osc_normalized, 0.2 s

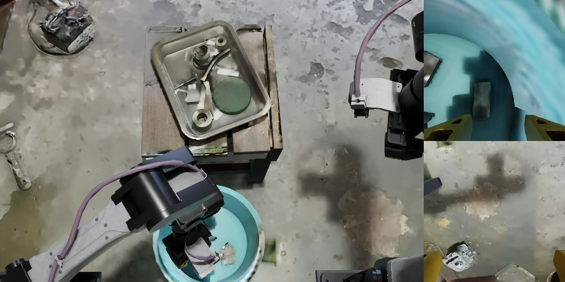R 285 -329 493, -1 -1 -100, 98 -21 -1, 91. L 82 43 88, -48 -11 -87, -56 80 21, 39. Camera 16 -4 1201, 32 0 -95, -1 -100 0

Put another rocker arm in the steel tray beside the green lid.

[-0.002, 0.000, 0.000, 0.000, 0.000, 0.000, -0.94, -0.001, -0.002, -0.040, -0.002, -0.005, 0.000, 0.20]
